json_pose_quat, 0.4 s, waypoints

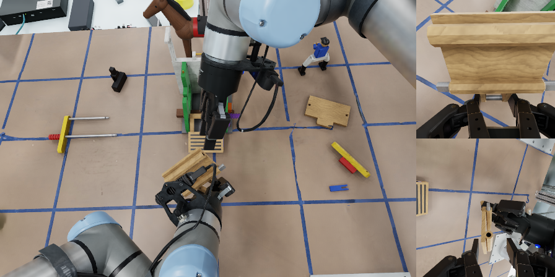R 397 4 292, -51 22 -83, -86 -19 48, 43. L 328 9 158, 61 -6 -79, 43 -81 39, 41. Camera 175 -20 791, 40 4 -91, -2 -100 -5
{"right": {"position": [0.397, 0.004, 0.292], "rotation": [0.091, 0.719, -0.630, -0.278], "gripper": 0.043}, "left": {"position": [0.328, 0.009, 0.158], "rotation": [0.124, 0.904, 0.278, 0.299], "gripper": 0.041}}

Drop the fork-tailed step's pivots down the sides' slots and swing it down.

{"right": {"position": [0.397, 0.004, 0.291], "rotation": [0.091, 0.720, -0.631, -0.273], "gripper": 0.044}, "left": {"position": [0.328, 0.003, 0.161], "rotation": [0.122, 0.904, 0.268, 0.310], "gripper": 0.001}}
